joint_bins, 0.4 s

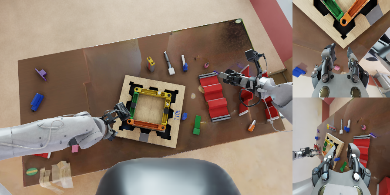R joints 22 -37 -57 -71 55 -35 21, 545 -291 170, 50 69 -52, 25 -69 -68, 37. L joints -3 -35 29 -121 14 16 -46, 313 166 85, 16 -20 -97, -81 -59 -2, 35. Camera 190 16 1005, 28 1 -96, 4 -100 0

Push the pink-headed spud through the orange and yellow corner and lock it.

128 128 128 128 128 128 128 80 140 163 123 114 118 164 134 74
